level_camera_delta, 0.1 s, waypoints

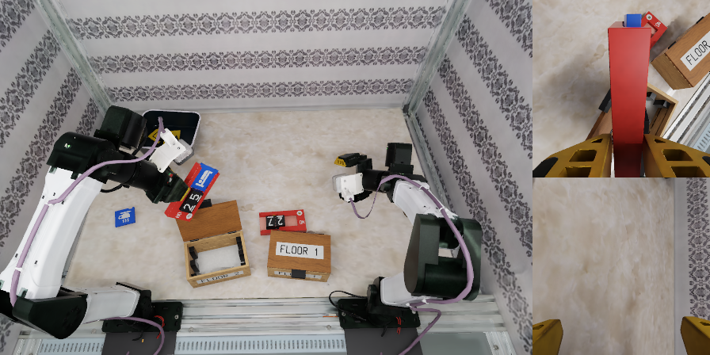R 188 762 515, -66 55 51, -12 -75 64, 71. L -206 599 378, 50 84 22, 66 -20 -72, 16. Camera 893, -2 83 56, 100 3 0

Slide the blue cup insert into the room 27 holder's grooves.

R494498494499495502499 L510510490512513513484
